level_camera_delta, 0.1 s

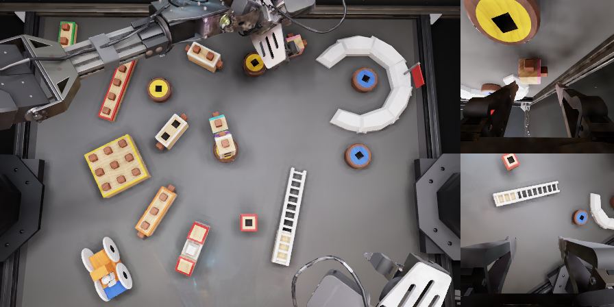R 179 486 -97, -10 93 35, 44 -28 85, 50. L 128 664 341, 69 70 21, -29 -1 96, 55. Camera 712, 0 99 14, 100 0 0

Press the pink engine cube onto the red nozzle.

R500500500500500500501 L504522498498500502501
